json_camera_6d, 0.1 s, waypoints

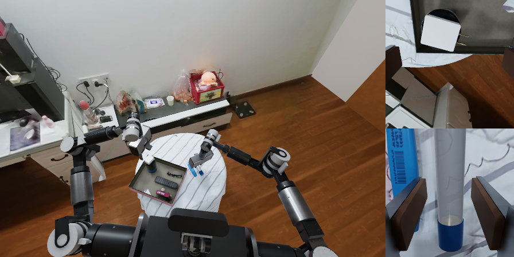R 35 243 1237, -12 49 86, 87 -36 32, 32. L -273 139 1067, -3 62 78, -34 73 -59, 74. Camera 1165, 3 -62 -78
{"right": {"position": [0.035, 0.243, 1.237], "rotation": [-0.470, -0.791, 0.391, 0.875, -0.360, 0.324], "gripper": 0.032}, "left": {"position": [-0.273, 0.139, 1.067], "rotation": [0.938, 0.287, -0.193, -0.344, 0.729, -0.591], "gripper": 0.074}}

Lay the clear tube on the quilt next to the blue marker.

{"right": {"position": [0.037, 0.200, 1.187], "rotation": [-0.471, -0.792, 0.388, 0.874, -0.361, 0.325], "gripper": 0.074}, "left": {"position": [-0.273, 0.139, 1.067], "rotation": [0.939, 0.285, -0.193, -0.343, 0.726, -0.595], "gripper": 0.074}}
